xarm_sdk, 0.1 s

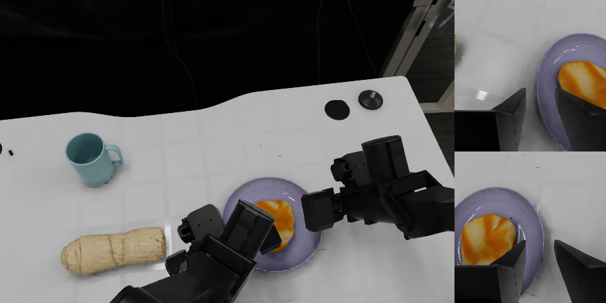R 320 -182 72, 51 29 -81, 13 -96 -26, 29. L 291 22 66, 56 -13 -82, 14 -96 25, 29. Camera 33 77 801, 51 -12 -85, -23 -97 0
right.set_servo_cartesian([320.0, -181.7, 72.1, -162.1, -31.6, -1.7])
right.set_gripper_position(285)
left.set_servo_cartesian([291.3, 21.6, 66.3, 162.8, -31.0, 17.6])
left.set_gripper_position(291)

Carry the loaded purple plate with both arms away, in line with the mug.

right.set_servo_cartesian([321.8, -180.3, 63.8, -161.9, -31.5, -1.8])
right.set_gripper_position(296)
left.set_servo_cartesian([293.6, 18.9, 59.9, 162.9, -31.0, 17.4])
left.set_gripper_position(295)
